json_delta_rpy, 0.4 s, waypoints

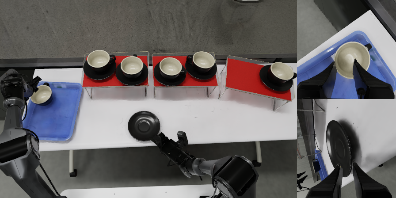R 280 -78 46, 67 51 -54, -43 -32 -84, 18. L 481 493 144, 40 26 -88, 76 -64 16, 28. Camera 1 0 936, 48 -5 -88, -4 -100 3

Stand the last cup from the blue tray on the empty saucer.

{"right": {"position": {"x": -9.4, "y": -8.7, "z": -0.3}, "rotation": {"roll": -0.5, "pitch": 0.7, "yaw": -0.4}, "grip": 0.22}, "left": {"position": {"x": -15.3, "y": 9.3, "z": -29.1}, "rotation": {"roll": -1.8, "pitch": 8.1, "yaw": 0.3}}}
